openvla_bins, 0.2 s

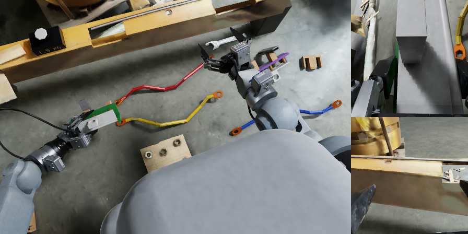R 109 -228 884, -46 -78 42, 88 -47 10, 101. L -273 4 1073, 54 -56 63, 32 83 47, 54. Camera 1206, 0 -17 -98

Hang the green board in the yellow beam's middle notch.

128 128 128 128 128 128 255 134 121 121 133 111 151 32
